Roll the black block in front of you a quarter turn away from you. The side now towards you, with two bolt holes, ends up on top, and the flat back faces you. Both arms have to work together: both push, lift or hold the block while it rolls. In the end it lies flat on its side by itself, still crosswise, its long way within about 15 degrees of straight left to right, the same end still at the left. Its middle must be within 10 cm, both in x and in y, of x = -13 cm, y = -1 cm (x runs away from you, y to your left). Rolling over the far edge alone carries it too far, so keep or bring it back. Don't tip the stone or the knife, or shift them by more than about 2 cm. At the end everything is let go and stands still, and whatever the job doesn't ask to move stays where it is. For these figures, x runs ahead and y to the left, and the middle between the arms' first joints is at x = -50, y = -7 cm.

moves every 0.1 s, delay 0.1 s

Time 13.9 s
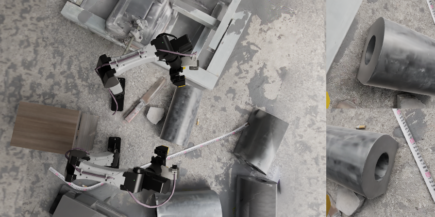C584 R507744213552577537497545410094 L529741309543580457493456411094

R502520522528496496500 L515525497476504497500
R502518520529496496500 L514521496476504496500
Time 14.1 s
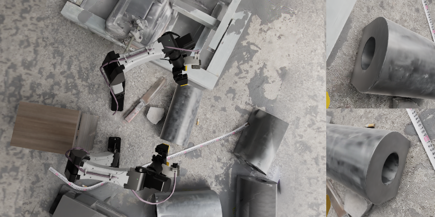C584 R508749216554571546499555417094 L532747309541575448492446416094

R502517518529495497500 L511518494475504496500
R501516517528495498500 L509516494476504496500
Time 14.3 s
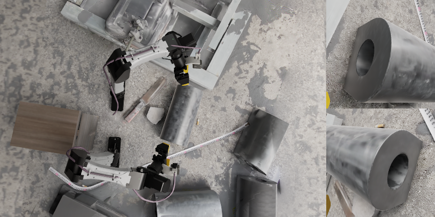C584 R509753217555563555501566424094 L534751309540569439492436423094

R500508513522496499500 L506509495482503495500
R500504512521496498500 L505505496483502494500
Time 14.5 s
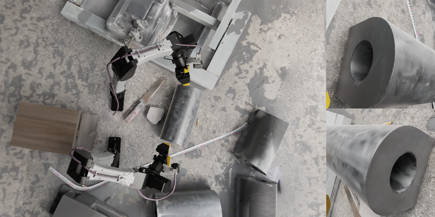C584 R509757219554556563502574433094 L534755308538563432492429430094

R502502509519496497500 L505503496484501494500
R501505508519496498500 L505506497484501495500
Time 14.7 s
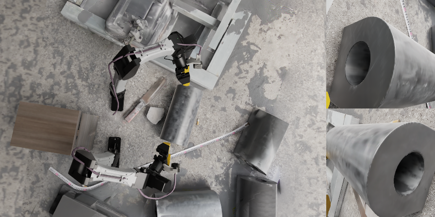C584 R510758220554550568504579439094 L535756307539557428490425435094

R499502506515497499500 L504504499487501496500
R499499506513497499500 L503502499489501496500
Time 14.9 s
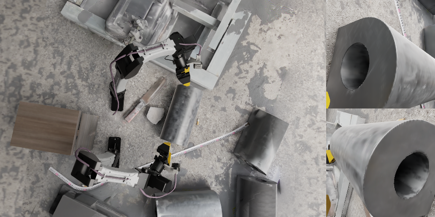C584 R510760221553545572505583445094 L535758306538553424490421440094

R501499505512498498500 L503501499490500496500
R502501505512498498500 L503501498490500496500
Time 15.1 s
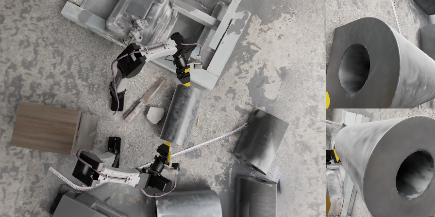C584 R511760222553541574507585448094 L536758306538550422489419443094

R500503505513498499500 L502503498489500497500
R500503504513498500500 L501504498488500498500
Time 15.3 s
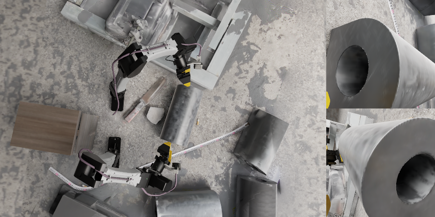C584 R511761222553537576508587452094 L536759305538547420488417446094

R499500503510498500500 L501502499491500498500
R498497502507499500500 L501499501494499497500
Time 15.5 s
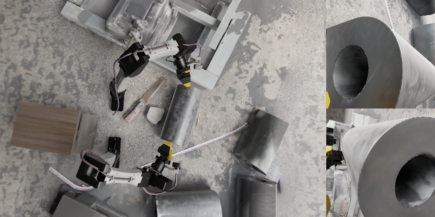C584 R511762223553534578507590456094 L536761305537544418489415449094

R499495501505499499500 L502496502496499496500
R499495500503499499500 L501496502496499497500
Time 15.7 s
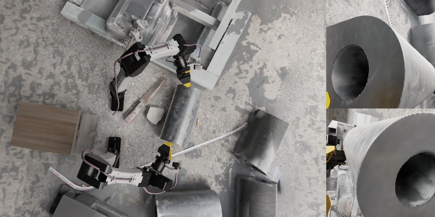C584 R511762223553533578507590458094 L536761304537543418489414450094

R499496500503499499500 L500497503496499497500
R500496500502499498500 L501497503497499497500
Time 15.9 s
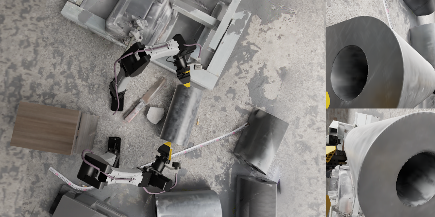C584 R511762223553532579507591458094 L536760305537542418488414450094

R500496500 L501498503497499498500
R500498500
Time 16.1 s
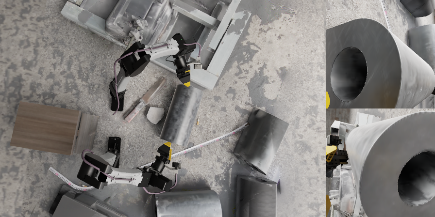C584 R511761223552531579508591459094 L536760305539541417487414451094

hold
hold
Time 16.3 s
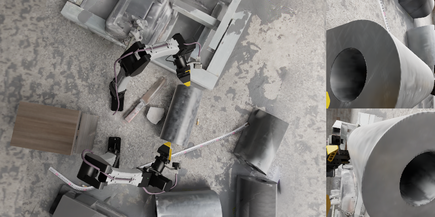C584 R511761223552530580508591460094 L536760305539540417487413452094

hold
hold
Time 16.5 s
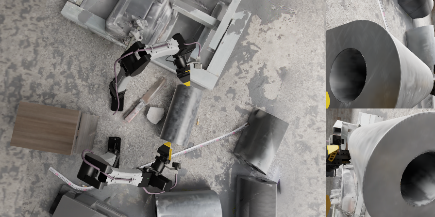C584 R511761223552530580508591460094 L536760305539539417487413453094

hold
R504504508499500498500 L501503491498502497500
R508507517499500496500 L503506481495503494500
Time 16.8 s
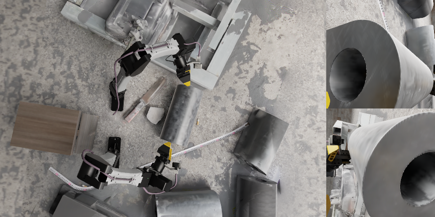C584 R512761223554529579512590459094 L536760305539539416487413453094

R508511524500501500500 L503507473494504493500
R506514527501502505500 L503505469493505494500
